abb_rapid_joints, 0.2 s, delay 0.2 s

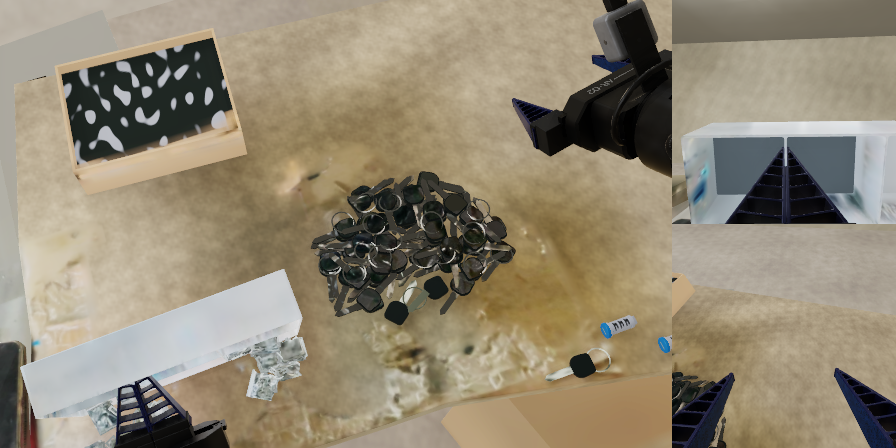R joints -23 -38 -10 -104 -47 67 -96, 538 -313 125, 78 23 -58, 27 -96 -1, 103. L joints -12 35 -70 -98 -103 90 -27, 358 171 147, 89 9 46, 10 -99 0, 2. Camera 158 36 854, 36 -10 -93, -27 -96 0
T_ROB_R: MoveAbsJ [-23.0,-38.2,-9.6,-104.5,-46.5,67.0,-96.0], vmax, fine, tool0;
T_ROB_R: g_MoveTo 103.4;
T_ROB_L: MoveAbsJ [-12.3,35.2,-69.6,-98.0,-103.1,90.0,-26.9], vmax, fine, tool0;
T_ROB_L: g_MoveTo 2.0;

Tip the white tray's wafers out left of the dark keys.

T_ROB_L: MoveAbsJ [-10.5,30.0,-67.6,-87.0,-112.9,94.3,-33.7], vmax, fine, tool0;
T_ROB_L: g_MoveTo 0.0;
